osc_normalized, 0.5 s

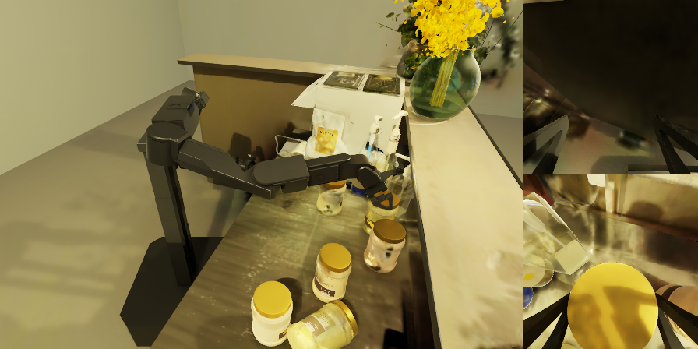R 868 -283 150, 63 -3 -77, -6 -100 -1, 90. L 416 257 -119, 85 8 -52, 1 -99 -14, 99. Base. Camera 436 -1052 779, 0 83 -56, 100 0 0

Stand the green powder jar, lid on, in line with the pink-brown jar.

[0.033, -0.006, 0.054, 0.000, -0.035, -0.003, -1.00, 0.000, 0.000, 0.000, 0.000, 0.000, 0.000, -0.98, 0.000, 0.000, 0.000]
